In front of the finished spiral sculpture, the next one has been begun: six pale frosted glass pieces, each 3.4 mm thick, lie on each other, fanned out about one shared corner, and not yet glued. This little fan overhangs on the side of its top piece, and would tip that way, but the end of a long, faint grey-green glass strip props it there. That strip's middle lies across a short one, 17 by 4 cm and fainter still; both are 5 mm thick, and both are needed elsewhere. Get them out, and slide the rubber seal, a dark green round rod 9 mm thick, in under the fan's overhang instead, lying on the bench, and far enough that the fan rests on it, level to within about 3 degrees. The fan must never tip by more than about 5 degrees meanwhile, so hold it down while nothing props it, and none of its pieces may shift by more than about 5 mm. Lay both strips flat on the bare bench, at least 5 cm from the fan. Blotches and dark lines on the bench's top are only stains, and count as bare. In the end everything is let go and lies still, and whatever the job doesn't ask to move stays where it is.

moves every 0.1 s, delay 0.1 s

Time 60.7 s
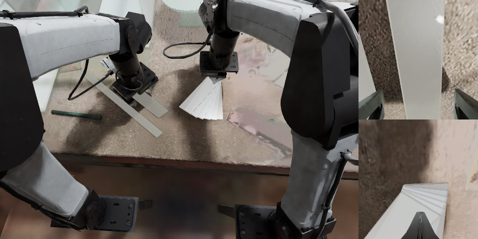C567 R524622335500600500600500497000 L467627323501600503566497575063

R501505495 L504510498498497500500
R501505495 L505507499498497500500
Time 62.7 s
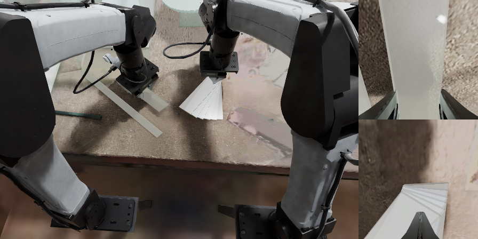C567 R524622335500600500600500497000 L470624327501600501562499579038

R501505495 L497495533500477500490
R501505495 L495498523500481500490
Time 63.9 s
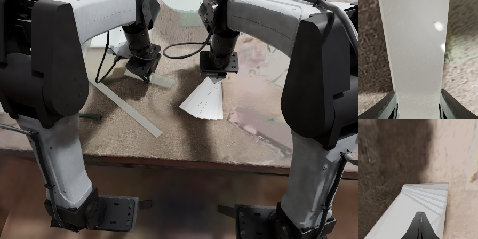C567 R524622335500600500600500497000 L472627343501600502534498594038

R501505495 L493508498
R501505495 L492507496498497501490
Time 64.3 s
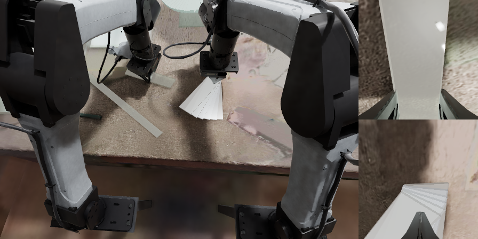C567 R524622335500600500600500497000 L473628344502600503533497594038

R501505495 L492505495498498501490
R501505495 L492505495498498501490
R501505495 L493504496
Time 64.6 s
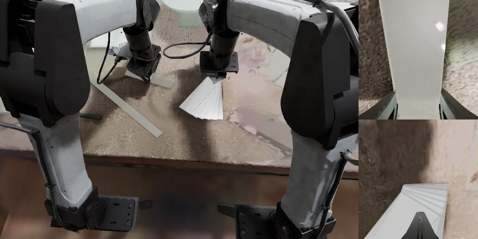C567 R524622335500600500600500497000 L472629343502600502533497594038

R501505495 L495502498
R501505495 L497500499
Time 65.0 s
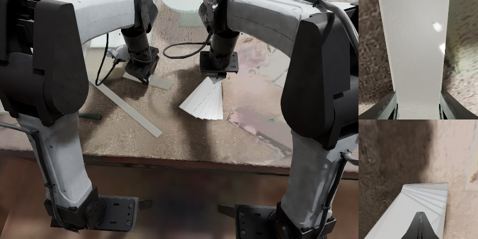C567 R524622335500600500600500497000 L471630342501600501532499595038

R501505495
R501505495
R501505495
R501505495
R501505495
R501505495 L500499501500500500526
R501505495 L500499501501500500526
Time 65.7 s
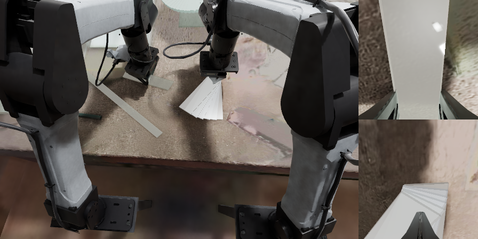C567 R524622335500600500600500497000 L471630342501600501532499595039

R501505495 L500488501501500500522
R501505495 L500477500
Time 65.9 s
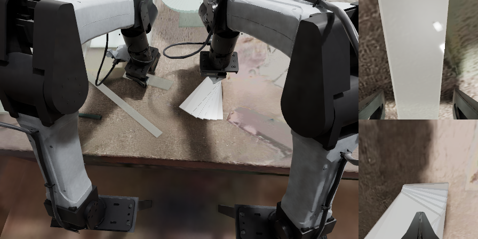C567 R524622335500600500600500497000 L471630342501600501532499595062

R501505495 L489468491501498501500
R501505495 L479460488505496502500
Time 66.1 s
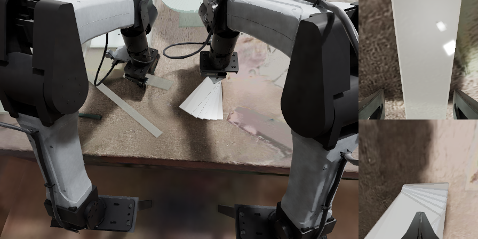C567 R524622335500600500600500497000 L470629340500600498532502595062

R501505495 L470463482506495503493
R501505495 L466474475504494504493
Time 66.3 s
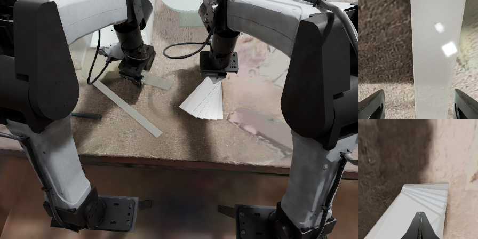C567 R524622335500600500600500497000 L466623338499600501529500596061

R501505495 L471487476502496504500
R501505495 L471493475501496504500
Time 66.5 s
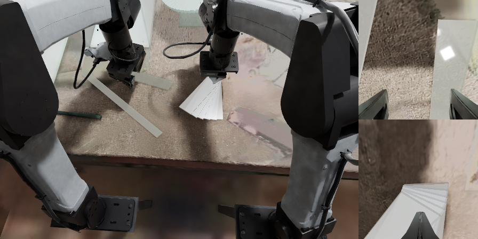C567 R524622335500600500600500497000 L460620334497600502526499597056

R501505495 L470493476502497504500
R501505495 L472492478502498504500
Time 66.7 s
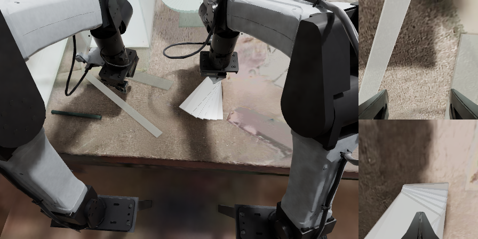C567 R524622335500600500600500497000 L455620329495600501522500597056

R501505495 L471492478503498504492
R501505495 L470494477503499504492
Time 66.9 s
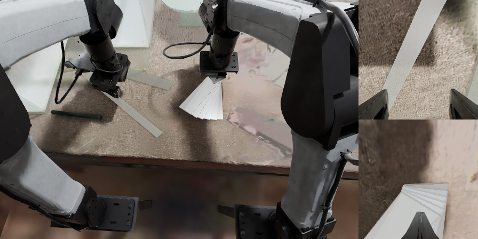C567 R524622335500600500600500497000 L450619325493600501519500598054

R501505495 L472496477502499503500
R501505495 L472497478502500504500
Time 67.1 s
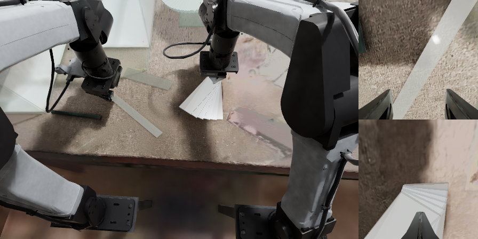C567 R524622335500600500600500497000 L445619321492600502516499599048

R501505495 L474499480501501504500
R501505495 L476499480501501504500
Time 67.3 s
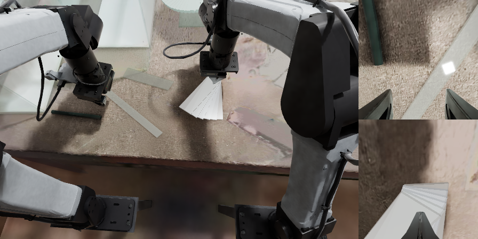C567 R524622335500600500600500497000 L441619317490599502513499599048

R501505495 L481498486501501503500
R501505495 L485500489501502503492
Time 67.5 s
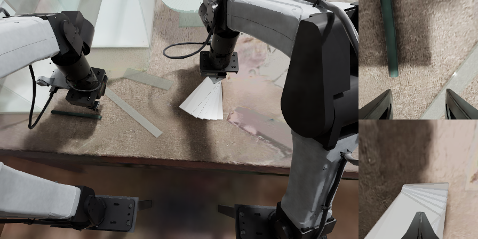C567 R524622335500600500600500497000 L436619314488599502512499599048

R501505495 L488502492501502502492
R501505495 L490503491501502502500
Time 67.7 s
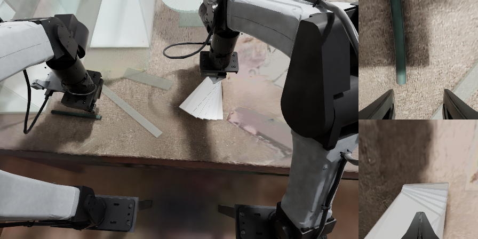C567 R524622335500600500600500497000 L434620312487599502511499599043

R501505495 L491502493
R501505495 L492500494501502502500
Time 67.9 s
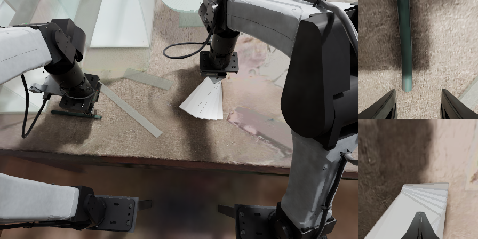C567 R524622335500600500600500497000 L432621311487599502510499600041

R501505495 L493500495
R501505495 L493500495
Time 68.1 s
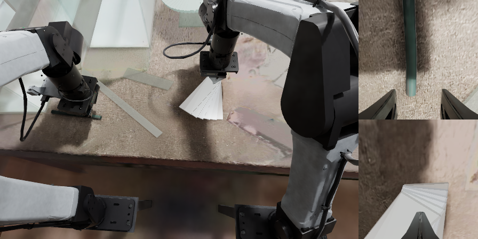C567 R524622335500600500600500497000 L431621310486599502509499600041

R501505495 L493501495501502502500
R501505495 L495500496
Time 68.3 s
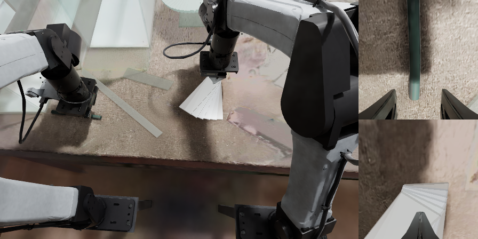C567 R524622335500600500600500497000 L430622309486599502509499600041

R501505495 L497498498
R501505495 L499497500
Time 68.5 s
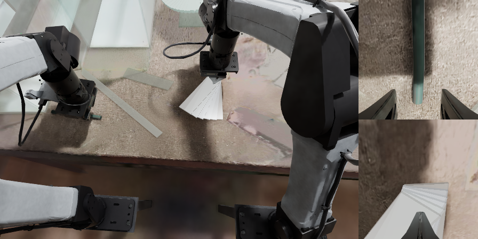C567 R524622335500600500600500497000 L429623308485599502509499600041

R501505495 L499497501
R501505495 L499497501
R501505495 L499497501
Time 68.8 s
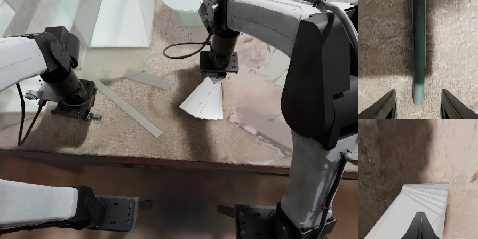C567 R524622335500600500600500497000 L429622308485599502509499600041

R501505495 L500497501
R501505495 L500499500
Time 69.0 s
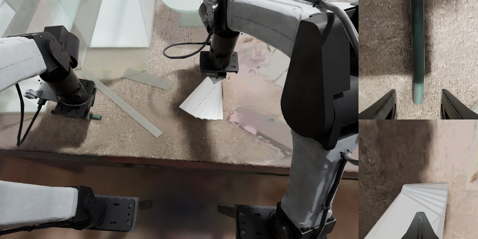C567 R524622335500600500600500497000 L429622308485599503510498599041

R501505495
R501505495
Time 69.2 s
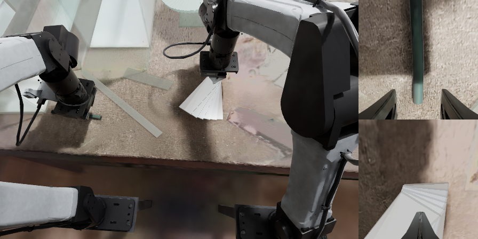C567 R524622335500600500600500497000 L429622308484599504511498599041

R501505495
R501505495 L500506500
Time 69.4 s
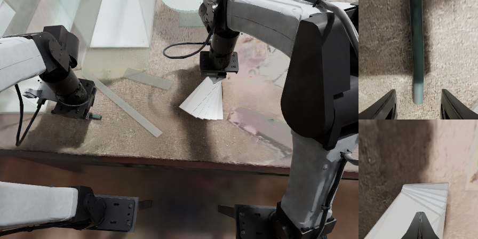C567 R524622335500600500600500497000 L429622308484599504511498599041

R501505495 L501511500
R501505495 L501514499
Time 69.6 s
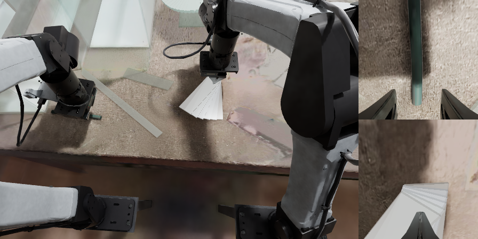C567 R524622335500600500600500497000 L429623309484599505511497599041

R501505495 L501514498
R501505495 L501512497
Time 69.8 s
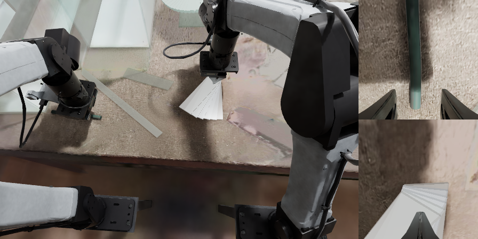C567 R524622335500600500600500497000 L429624309484599506511496599041

R501505495 L501512497497500500500
R501505495 L501514497497500500500
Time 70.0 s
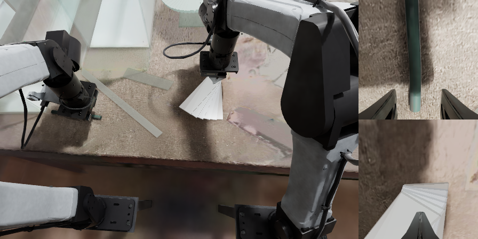C567 R524622335500600500600500497000 L429625309484599506511495599041

R501505495 L501515497497500499500
R501505495 L501516496496500499500
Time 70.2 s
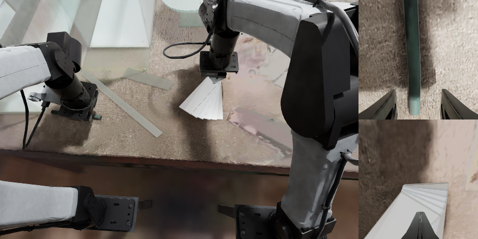C567 R524622335500600500600500497000 L429626309484598507511495599041

R501505495 L501513497496500499500
R501505495 L501510497496500499500
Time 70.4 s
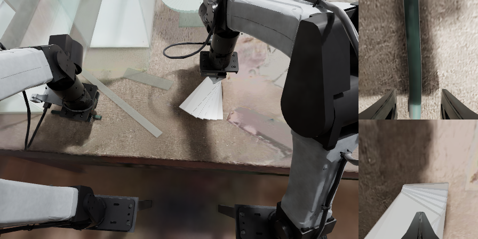C567 R524622335500600500600500497000 L429627309484598506511495599041

R501505495 L501508497497500499500
R501505495 L501507498
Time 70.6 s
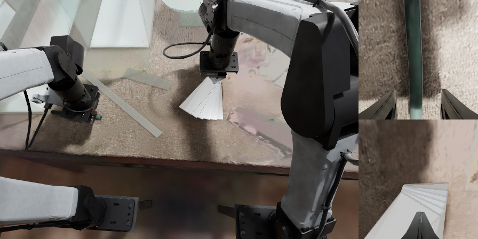C567 R524622335500600500600500497000 L429628309484599506511496599041

R501505495 L501507498
R501505495 L501506498
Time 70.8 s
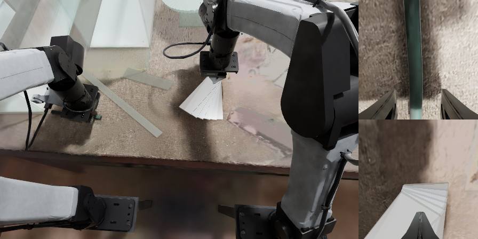C567 R524622335500600500600500497000 L429628309484599506511496599041

R501505495 L501505498
R501505495 L501503499
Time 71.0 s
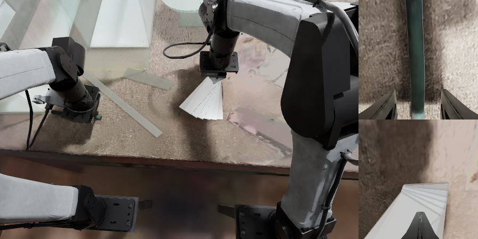C567 R524622335500600500600500497000 L429629308484599504511498599041

R501505495
R501505495
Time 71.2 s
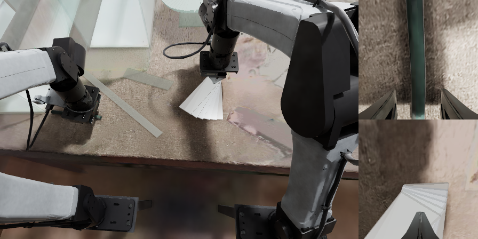C567 R524622335500600500600500497000 L429629308484599504511498599041

R501505495
R501505495
R501505495 L501500500500499500460
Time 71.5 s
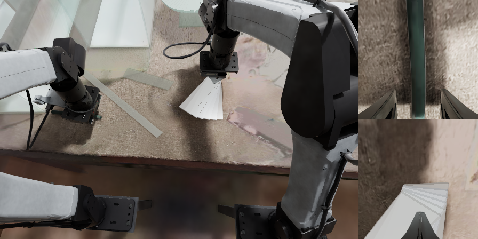C567 R524622335500600500600500497000 L429630308484599504511498599041

R501505495 L501500500500499500460
R501505495 L501480500500499500484
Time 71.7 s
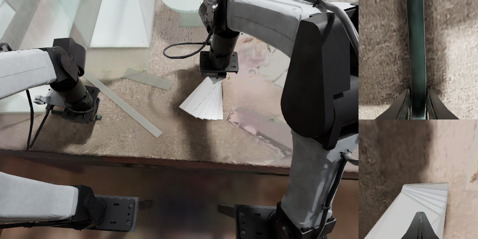C567 R524622335500600500600500497000 L429630308484599504511498599014

R501505495 L501460500500500500489
R501505495 L500461506499522501489
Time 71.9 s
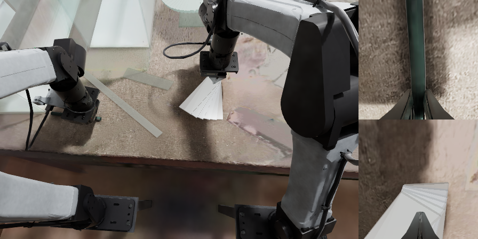C567 R524622335500600500600500497000 L429629305485599499511503599012

R501505495 L499469517502545501489
R501505495 L499483512496564501490
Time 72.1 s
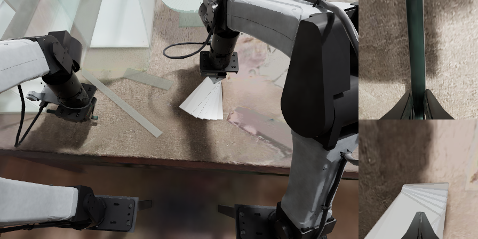C567 R524622335500600500600500497000 L429623306485599499520504598012

R501505495 L500488507492574502490
R501505495 L500488507491578502490
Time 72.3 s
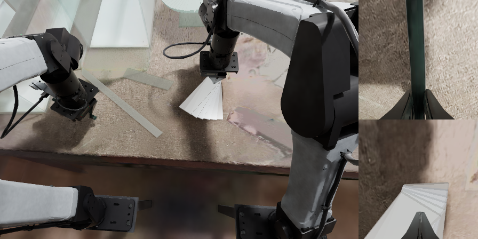C567 R524622335500600500600500497000 L429623307485599500548507587012

R501505495 L499488507491580502490
R501505495 L499488508491582502490
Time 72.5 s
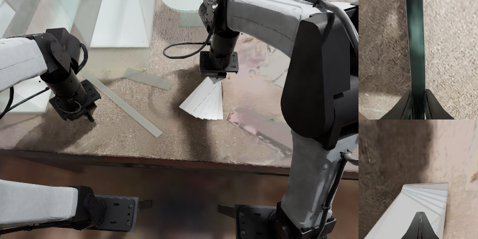C567 R524622335500600500600500497000 L429623307486599499577512563012

R501505495 L500488508491582502490
R501505495 L505485512494568501490
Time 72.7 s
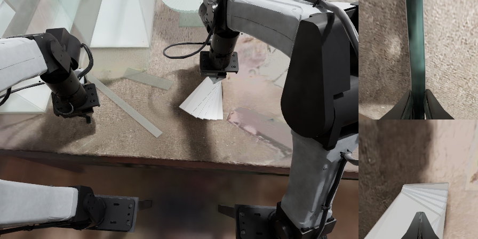C567 R524622335500600500600500497000 L429623307486599499595514528012

R501505495 L510483515497553500490
R501505495 L515482520500542499490
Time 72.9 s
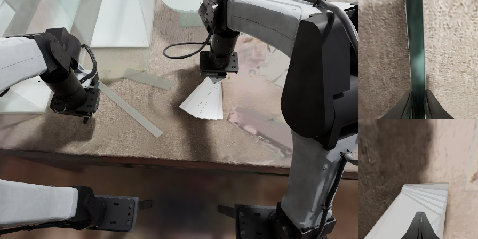C567 R524622335500600500600500497000 L429622307486599498599514496012

R501505495 L520484521501537499490
R501505495 L522486521501534498490
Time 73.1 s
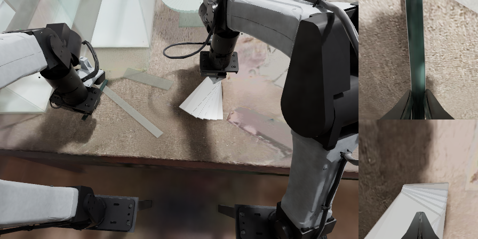C567 R524622335500600500600500497000 L431620309486599500596514476012

R501505495 L523489520500532498490
R501505495 L523490519500531498490
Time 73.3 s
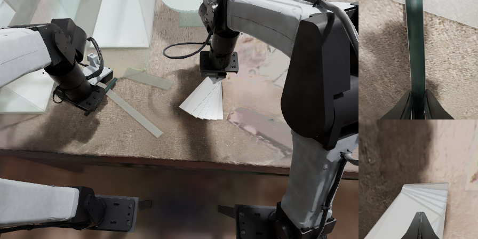C567 R524622335500600500600500497000 L434619311486599502591513461012

R501505495 L524490519500531498490
R501505495 L524490519499530497490
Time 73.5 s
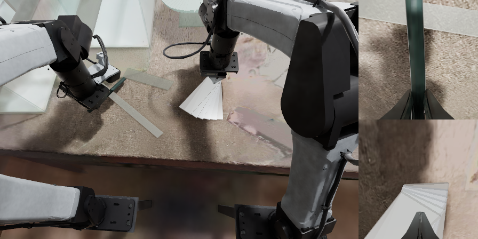C567 R524622335500600500600500497000 L437619313487599502584512448012

R501505495 L524490520499530497490
R501505495 L524490520500530497490
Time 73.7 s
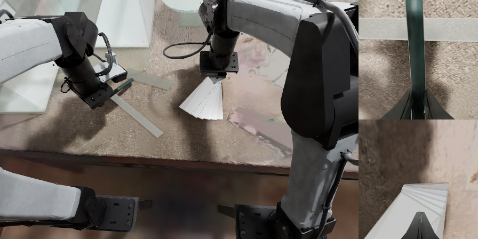C567 R524622335500600500600500497000 L440619315488599502576510436012

R501505495 L525490519500530497490
R501505495 L525491518500531497490
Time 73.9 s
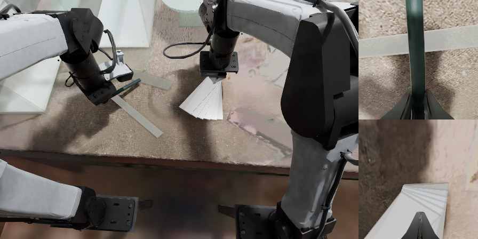C567 R524622335500600500600500497000 L442619318490599502567508426012

R501505495 L526492518500531496490
R501505495 L526492518500531496490
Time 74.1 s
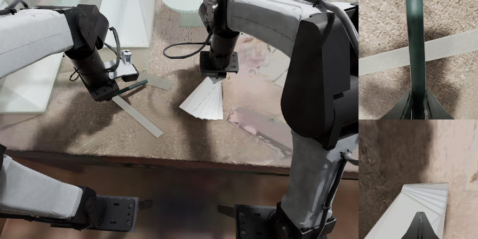C567 R524622335500600500600500497000 L445618320491600502555507417012

R501505495 L526492518500530496490
R501505495 L527492518500530496490
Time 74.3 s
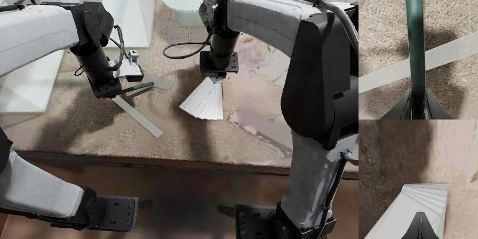C567 R524622335500600500600500497000 L448618322492600502543505410012

R501505495 L527492517499531496490
R501505495 L527493517499531496490
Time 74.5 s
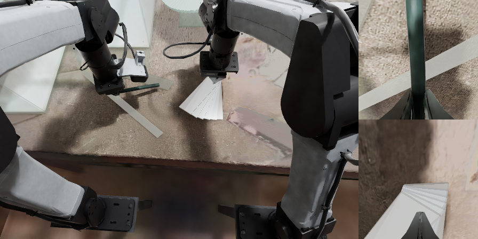C567 R524622335500600500600500497000 L451618324494600501530503405012

R501505495 L527494518500531496490
R501505495 L527495517500531496490
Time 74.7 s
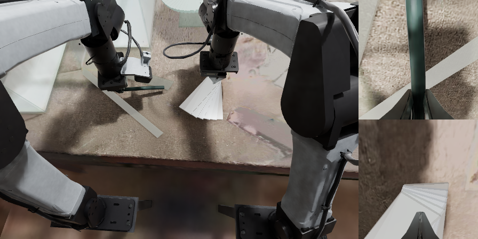C567 R524622335500600500600500497000 L454618326495600500516501401012

R501505495 L528496516500531496490
R501505495 L526499515499531496506
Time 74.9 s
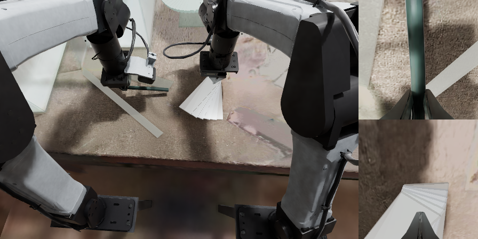C567 R524622335500600500600500497000 L457619328496600500502500400012

R501505495 L524502513499531496500
R501505495 L519501510500523497500
